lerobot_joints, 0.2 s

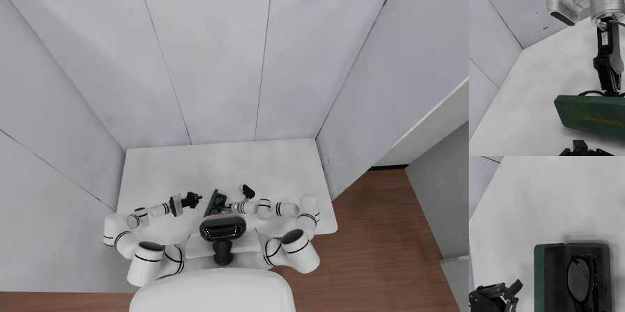R joints 39 98 -161 -80 -142 -10 283, 304 36 44, 27 67 -69, -27 -63 -72, 5. L joints -29 -84 165 53 162 -43 -180, 360 133 70, 40 -76 -51, -86 -12 -50, 0. Camera -107 -34 1363, 48 -3 -88, -7 -100 -1
{"right_j1.pos": 38.9, "right_j2.pos": 98.3, "right_j3.pos": -160.9, "right_j4.pos": -79.7, "right_j5.pos": -142.1, "right_j6.pos": -10.4, "right_j7.pos": 282.7, "right_grip.pos": 8, "left_j1.pos": -28.5, "left_j2.pos": -83.7, "left_j3.pos": 165.2, "left_j4.pos": 52.8, "left_j5.pos": 162.5, "left_j6.pos": -42.5, "left_j7.pos": -180.4, "left_grip.pos": 0}

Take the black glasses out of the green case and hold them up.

{"right_j1.pos": 35.3, "right_j2.pos": 92.4, "right_j3.pos": -157.6, "right_j4.pos": -89.3, "right_j5.pos": -139.9, "right_j6.pos": -14.9, "right_j7.pos": 278.5, "right_grip.pos": 0, "left_j1.pos": -28.5, "left_j2.pos": -83.7, "left_j3.pos": 165.2, "left_j4.pos": 52.8, "left_j5.pos": 162.5, "left_j6.pos": -42.5, "left_j7.pos": -180.4, "left_grip.pos": 0}
